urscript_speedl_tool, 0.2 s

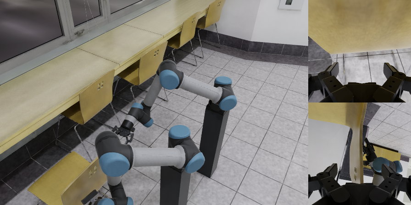R -233 1267 1184, -42 37 -83, 91 21 -36, 85. L -385 1442 840, -52 75 41, 64 2 77, 85. Camera 1249, 0 62 78, 100 0 0

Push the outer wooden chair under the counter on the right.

speedl(in_tool([0.000, 0.000, 0.000, 0.00, 0.00, 0.00]), a=5) # right
rq_move(1) # right
speedl(in_tool([0.012, 0.132, 0.000, 0.10, 0.19, -0.12]), a=5) # left
rq_move(0) # left
